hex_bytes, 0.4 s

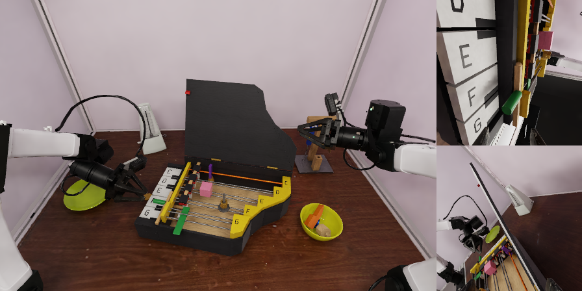R 235 372 532, -88 13 46, 42 67 61, 60. L -218 509 424, 89 41 -20, 40 -91 -10, 37. Camera 630, 0 62 78, 100 1 0

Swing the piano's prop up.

9488269B0A1F9055A75CC8008008008008008009F5
